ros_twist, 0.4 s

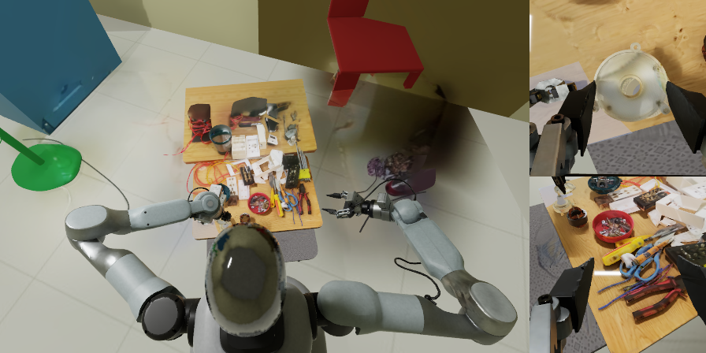R 393 -297 221, 37 81 -47, 91 -42 -1, 62. L 402 147 62, 17 -4 -99, -27 -96 -1, 53. Camera -19 -21 1247, 47 -3 -88, -4 -100 1

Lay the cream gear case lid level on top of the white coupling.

right_twist: {linear: {x: 0.000, y: 0.000, z: 0.000}, angular: {x: 0.00, y: 0.00, z: 0.00}}
right_gripper: {position: 0.062}
left_twist: {linear: {x: -0.026, y: -0.013, z: -0.002}, angular: {x: -0.01, y: 0.00, z: -0.22}}
left_gripper: {position: 0.049}
